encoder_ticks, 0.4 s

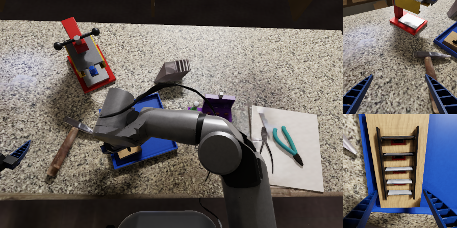R joints -121 -20 95 -75 62 -73 142, 333 88 35, 1 0 -100, 40 -92 0, 91. L joints 19 51 57 -122 -88 -78 -66, 336 426 130, 75 -29 -60, -35 -94 1, 102. Camera 156 -12 848, 34 -6 -94, -1 -100 6
675,1816,3127,1195,2751,1221,3659,91,2268,2629,2695,658,1048,1162,1303,102

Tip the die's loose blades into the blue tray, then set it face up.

681,1819,3132,1194,2756,1228,3659,92,2268,2629,2695,658,1048,1162,1303,102
